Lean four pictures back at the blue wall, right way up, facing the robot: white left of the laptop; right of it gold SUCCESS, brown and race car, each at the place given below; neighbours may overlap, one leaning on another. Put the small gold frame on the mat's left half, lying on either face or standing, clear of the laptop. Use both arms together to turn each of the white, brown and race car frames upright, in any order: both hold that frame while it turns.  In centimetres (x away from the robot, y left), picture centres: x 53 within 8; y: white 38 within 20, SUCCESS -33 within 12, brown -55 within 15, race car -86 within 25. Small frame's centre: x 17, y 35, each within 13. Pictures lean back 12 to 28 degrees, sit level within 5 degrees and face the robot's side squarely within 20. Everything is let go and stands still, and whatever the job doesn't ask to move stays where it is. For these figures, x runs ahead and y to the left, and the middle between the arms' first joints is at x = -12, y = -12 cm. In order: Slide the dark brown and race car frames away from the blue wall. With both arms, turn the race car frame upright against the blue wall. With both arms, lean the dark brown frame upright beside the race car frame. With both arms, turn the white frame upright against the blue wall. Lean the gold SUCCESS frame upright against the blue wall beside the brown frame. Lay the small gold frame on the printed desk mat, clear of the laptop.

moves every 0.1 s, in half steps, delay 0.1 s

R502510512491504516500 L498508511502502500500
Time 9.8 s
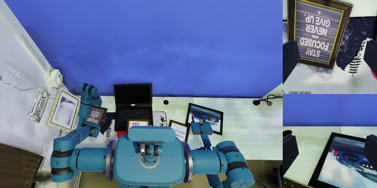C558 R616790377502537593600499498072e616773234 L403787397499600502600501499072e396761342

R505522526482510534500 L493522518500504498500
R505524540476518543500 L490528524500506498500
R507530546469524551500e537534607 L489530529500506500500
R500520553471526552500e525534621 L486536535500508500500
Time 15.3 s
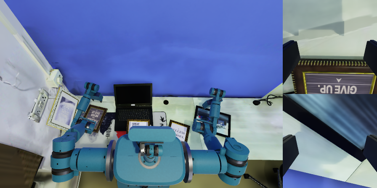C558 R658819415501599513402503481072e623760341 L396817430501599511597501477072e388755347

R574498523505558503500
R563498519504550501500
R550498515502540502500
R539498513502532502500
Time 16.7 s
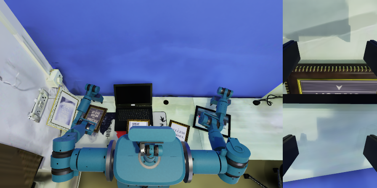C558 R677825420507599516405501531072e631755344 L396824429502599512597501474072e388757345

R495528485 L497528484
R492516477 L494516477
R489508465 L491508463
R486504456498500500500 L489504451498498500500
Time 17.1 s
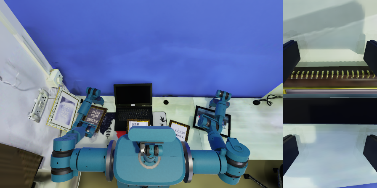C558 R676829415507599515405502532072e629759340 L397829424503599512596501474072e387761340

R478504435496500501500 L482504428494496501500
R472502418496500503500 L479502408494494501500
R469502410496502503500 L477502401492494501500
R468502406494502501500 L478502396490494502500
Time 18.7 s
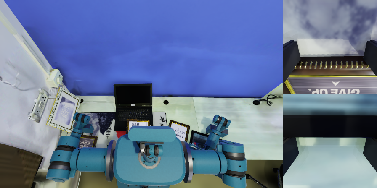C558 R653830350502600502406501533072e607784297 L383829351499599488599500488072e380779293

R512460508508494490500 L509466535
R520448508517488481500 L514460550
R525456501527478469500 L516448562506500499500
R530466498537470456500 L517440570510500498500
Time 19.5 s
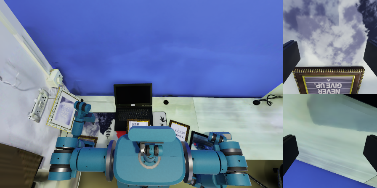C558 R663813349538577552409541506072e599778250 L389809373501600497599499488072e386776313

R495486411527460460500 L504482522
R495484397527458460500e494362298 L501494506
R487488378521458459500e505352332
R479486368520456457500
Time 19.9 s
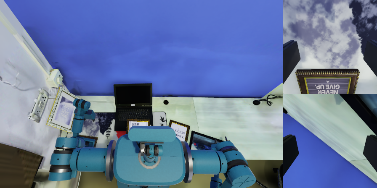C558 R661807331536548580428569491072e596756210 L389807376501600499599499488072e387775317

R472492363522458457500 Le517502503
R472496361522460455500 Le519504503
R468508364520462454500
R466516366520462454500
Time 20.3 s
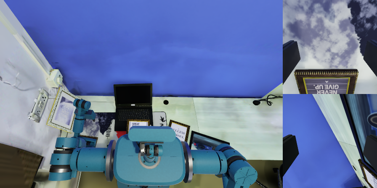C558 R654805302520522596460591488072e599740195 L390807376502600499599498488072e389775317

R468546386520466454500
R474574405521468451500
R487592441516478464500e587594573
R495592474512486477500e585598594 Le517502503
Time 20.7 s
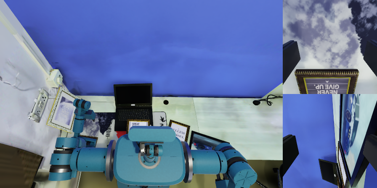C558 R648818281501503600496600497072e610749202 L390807376501600499599498489072e389775317

R500572508506492489500 Le519502503
R504560530
R502524524
R501506506
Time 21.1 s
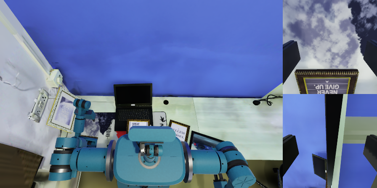C558 R648830285498500600501600500072e619761214 L390807376502600499599498488072e391776317

hold
hold
hold
hold
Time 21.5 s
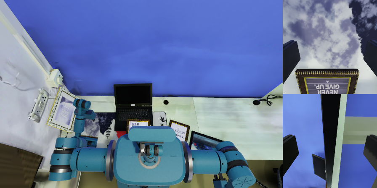C558 R648830285498500600501600500072e619762215 L390806376501600499599499489072e391776317

hold
R499500525500500502464
R497500549500500502464
R497498549500500500476
R498498545500500500492
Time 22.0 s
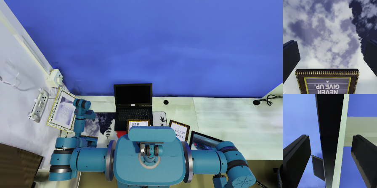C558 R648830292498500600501600500040e618762215 L390806376501600499599499489072e391776317

R499498525
R499498504
R498500500
hold
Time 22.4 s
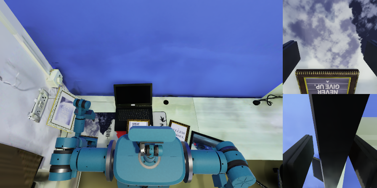C558 R648829295498500600501600500038e617762215 L390806376501600499599499489072e391776317

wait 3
R500500500500500500463
R500502500500500500463
R500500500500500500476
R500500500500500500486
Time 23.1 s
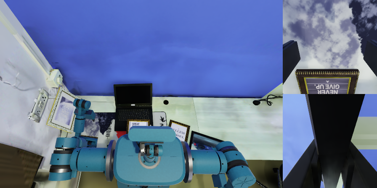C558 R648829295498500600500600500015e617761215 L390806376501600499599499489072e391776317

R500500500500500500486
R500500500500500500486
R500480500 L516498511506500489500
R500458500 L535496524510500476500
R496434501 L555490534515500459500
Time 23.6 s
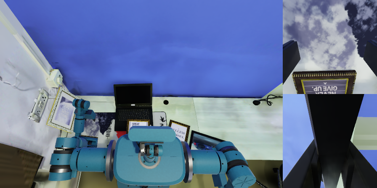C558 R648826296497501600501600499015e615758211 L393806378510599502599490488072e393776317

R491418506 L573484543520500445500
R454428537498496500490 L564480537515498452500
R422442570498494500490 L552478529511498461500e541496515
R409450580498494502490 L547478524509498464500e540494519
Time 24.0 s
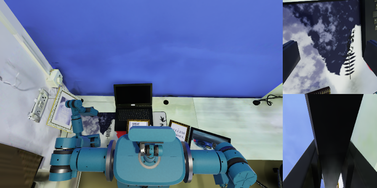C558 R639811304495502600502600498015e607749202 L407802386545589513589457484072e399775319

R407458581496494503490 L545476522506498466500
R405462581499490504490e477488494 L541474521504500469500
R403464581501488506490e490498502 L538474519504500469500
R397468581501488506490 L538472517503500471500
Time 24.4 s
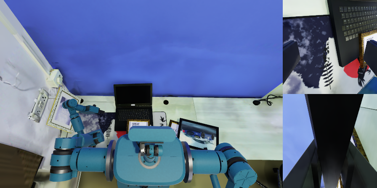C558 R619802323488504599500600496015e599747201 L416797390565574517576437483072e405774323

R399470580501488504490 L536470518501500471500
R399470580501486506490e502522520 L534470516499500472500
R395470581503484506490e511528526 L534468516499500474500
R390474576505482505490 L532468516499500474500
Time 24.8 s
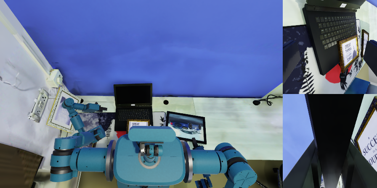C558 R596797340478503598497600496015e598752206 L424790394579559517561423483072e407772327

R394474575505482505490 L531468514497502474500
R394474575505482507490 L531468512498502476500
R392474573507482507490 L531466512498500476500
R391474571507480505490e521554567 L531466512496502476500
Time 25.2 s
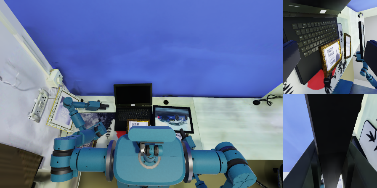C558 R573792356465498594494600500015e599762216 L431783397589542515544412484072e410769331

R389474570507478507490e525556577 L531464512494502477500
R386476566509478506490 L531462514494502477500
R388474566511478504490 L533462512496502476500
R388472564511478504490 L532460510496502478500
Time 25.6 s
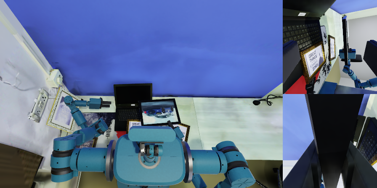C558 R548788370450491586490599505015e600772233 L438775399596526512527405487072e414767335

R390472562511478504490 L532458510494502479500
R421480544507484505490e507530578 L549470511495502485500
R454486527505490503490e510516551 L565484512499502492500e533504492
R480492512 L567498508e529510482
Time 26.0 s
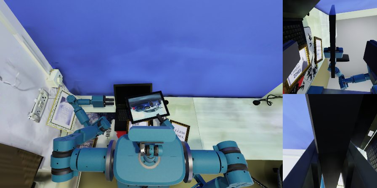C558 R531784380440485579487599509015e600779248 L449769402598515510515402490072e419765336

R494496503 L559512501
L533506500
L510500498
hold
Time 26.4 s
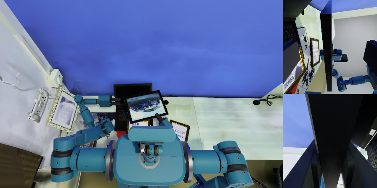C558 R530783380440485579487599509015e600780250 L457770402599514509515402490072e424766334

hold
hold
L527506503498500500467
L554512506498500498467
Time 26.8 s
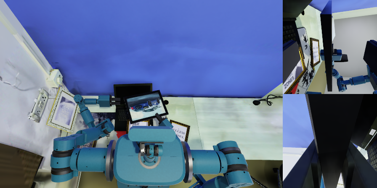C558 R530783380440485578487599509015e600780250 L458770403598515510516402491060e425766334

L560512505500500498479
L558510503500500500494e514512477
L551508502e502516477
L544510498
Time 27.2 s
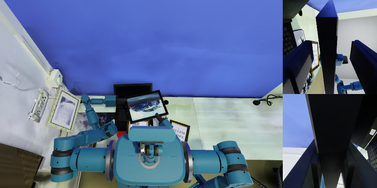C558 R530783380440485578487599509015e600780250 L471773404599514510515402491041e430767331

L524504499
L506500499e495504495
Le493504495
hold
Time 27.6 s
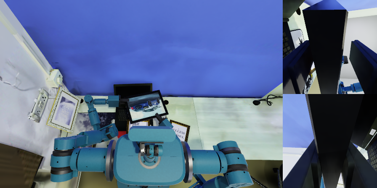C558 R530783380440485578487599509015e600780250 L475773404599514509514401491040e431768329

hold
hold
L500500500500500500460
L500500500500500500460
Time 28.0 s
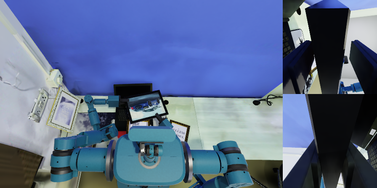C558 R530783380440485578487599509015e600780250 L475773404599514509514401491027e430768329

L500500500500500500473
L502500500500500500486
L502500500500500500486
L500500500500500500485
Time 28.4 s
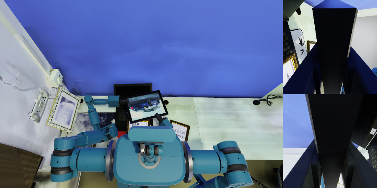C558 R530783380440485578486599508015e604780253 L475773404599513509514401491015e430769329

R495476505497496493490 L487490498497496493490
R488450512493492485490 L477480496493492487490
R474418521490486478490 L463472497490486480490
R462398525487480472490 L450466495485482472490e476526460
R447384532485476472490 L440472497480480471490e469530453
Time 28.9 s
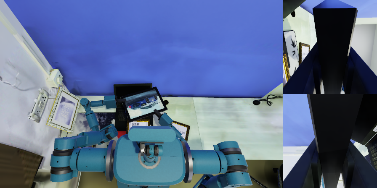C558 R524766385432502573501600498015e618778275 L466767403598499519499400501015e429771325

R442392548480478469490 L434484496474480472490
R431386535473482466490e494398800 L437484481468484469490
R428386518465488464490e414374767 L438490465459488465490
R432402495456496472490 L458508459449498469490e483526440
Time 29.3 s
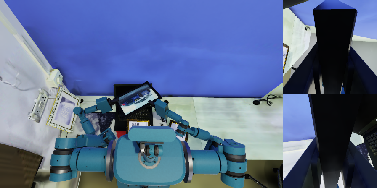C558 R510746391428537559526593474015e625762330 L452764399593483534474407525015e426776315

R446428486450508475490 L478522457444508472490e473526442
R460456469447514479490 L495534442443518476490
R474472458446518482490e361436543 L508536435441522481490
R486494458444520486490e380464512 L514544436442522484490
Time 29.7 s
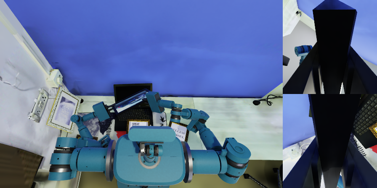C558 R504739385444572542536566434015e600740357 L451770388593481532464434566015e423780304

R488508458443520488490 L519550437442522484490e481516445
R500520467442520486490 L519548439442522486490e475516444
R501520471447520488490 L519548437445522488490
R502522479455518490490 L519540450455518488490
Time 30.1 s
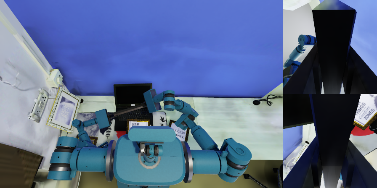C558 R504744378457589514527528408015e584734358 L455780374596483524472472592015e421782294

R503522483464516493490 L517532458464514491490
R506518487470514493490e499488506 L512526467470512493490e478506470
R506516487475512495490e508486511 L511520473474510493490e472506473
R505508495487508496490 L507512482487506496490
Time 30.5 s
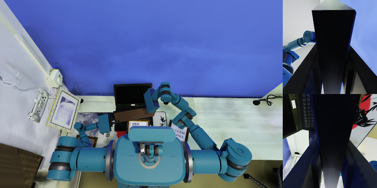C558 R505749374463593496519504402015e581732359 L458786366597482519480496598015e419783289

L501504496
L500500500
hold
L500498502498500500540
L500500502498500500540
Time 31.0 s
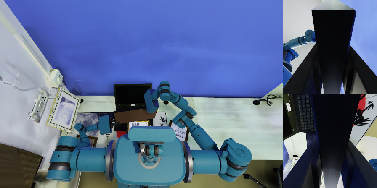C558 R505749374464593495519502402015e581732359 L458786366597482518481498598023e418783288

L500500500500500500540
L500500500500500500533
L500500500500500500517
hold
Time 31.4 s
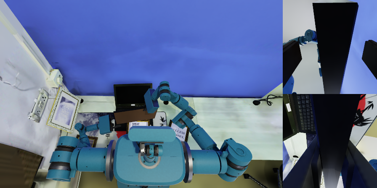C558 R506749374464593495519502402015e582732359 L458786366597482518481498598071e418783288

hold
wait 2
R518512486497500507490 L499502494495506505500
R537522471494502513490 L496502491492510512500
R572534470493510516490 L489506474495510515500
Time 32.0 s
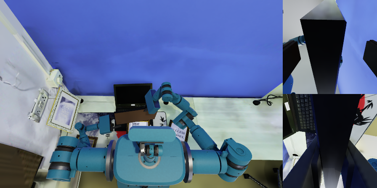C558 R509751371459591494518502402015e587738357 L458786365598486516484500599071e416784287

R601538475491514516490 L480510459495510517500e461504469
R619536494487534508490e607566461 L461514444504498520500e462504438
R626528511486552501490e597548465 L446520431512490522500
R622520520486558499490 L439522426517484523500
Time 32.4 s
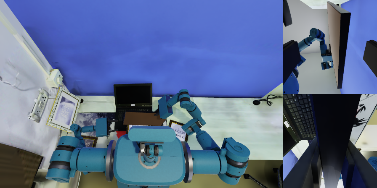C558 R533757369452588498493494400015e605752349 L451789354599500515485495599071e410784277

R617516525484562501490 L433522427521482525500
R615514527484562501490 L432522429521480525500
R615514529484562499490 L433522427521480523500
R612512532485564497490e534518475 L436520429523480522500
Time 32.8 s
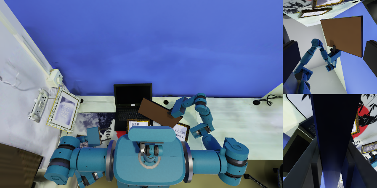C558 R558760375454588510448482417015e619757343 L436793339594513530474474593071e410780257

R606510533485564495490e521512484 L438520432520478521500
R604508535487564494490 L436518433520478521500
R607508537489564494490 L436518433521478523500
R606508535489564496490 L436518433521478525500
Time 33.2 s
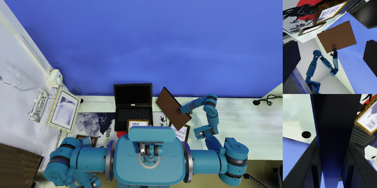C558 R582762382466591522413478455015e627759339 L422797325585522548466452581071e413774240

R608510534491564498490 L435518435521478525500
R604508533493564495490 L437518437521478525500
R602508532493564495490 L439516438521478523500e536474467
R600508534493562495490 L440516440521476523500e534478473
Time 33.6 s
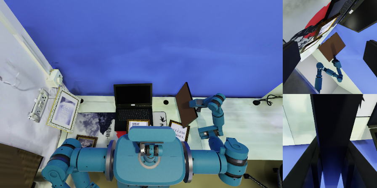C558 R605764390482594530402480504015e634758337 L408800311571526566465432565071e419768229

R600508536493564493490 L438516442521476525500
R603508540493564493490 L440518440521476525500
R605508541493564493490 L438520441523474524500
R604508545497564493490 L438522441521474525500
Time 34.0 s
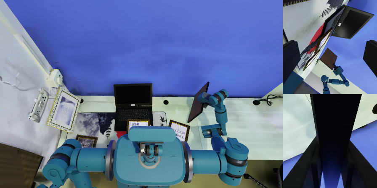C558 R627766398502596529416486553015e638755338 L395804299552524582470416544071e424764224

R603508548499564492490 L440522442521476525500
R603510550499564492490e498480523 L442524450523476524500
R604508554499566492490e491476530 L441528456523474524500
R600512554499564494490 L443534466523474526500
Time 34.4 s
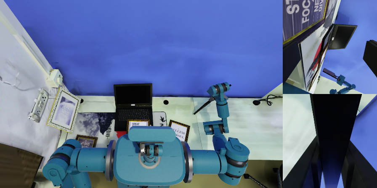C558 R651768410521595522452490587015e641750342 L382810287531517594481405524071e423764225

R602514556501562494490 L442542474525474526500
R591514550501556494490 L450542483523478522500
R578512546501548494490 L455540488520480519500
R555516545499534494490 L468542494514486512500
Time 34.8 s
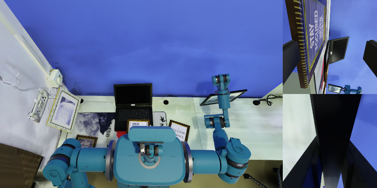C558 R671771421533594512493489599015e640742350 L371819283512504599497400504071e414768229

R532524541497520496490e480468532 L479544498507492507500
R512528532500508500490 L491536506
R499530525 L498530513
R501528514 L501520516
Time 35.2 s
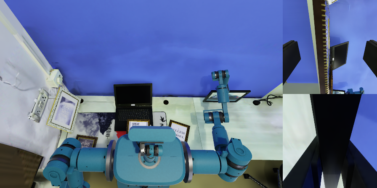C558 R675776429535593509501490599015e637737354 L368827283508501600500400501071e403770234

R501524506 L501512518
R500514502 L500506510
hold
hold
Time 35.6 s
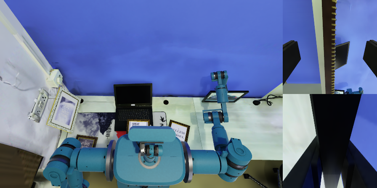C558 R675780430535593509502490599015e637737355 L368828286508500600500400500071e402771236

hold
hold
R500500500500500500540 L503502526500500500464
R500500500500500500540 L504504552500500500464
R500502512508500499534 L504500554502500502477
